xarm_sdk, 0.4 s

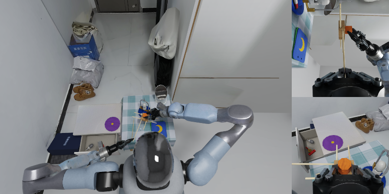R 434 17 251, 25 66 -71, 93 -37 -1, 32. L 265 116 226, 39 -92 0, 1 0 100, 3. Camera -81 20 1327, 54 -1 -84, -5 -100 -2
right.set_servo_cartesian([434.5, 17.3, 250.7, -178.8, -44.7, 67.3])
right.set_gripper_position(262)
left.set_servo_cartesian([264.6, 115.7, 225.5, 90.2, 0.8, 23.1])
left.set_gripper_position(28)

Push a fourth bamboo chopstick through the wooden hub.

right.set_servo_cartesian([435.4, 17.1, 251.3, -179.0, -44.7, 67.3])
right.set_gripper_position(0)
left.set_servo_cartesian([313.5, 95.0, 225.3, 90.0, 0.4, 23.5])
left.set_gripper_position(0)
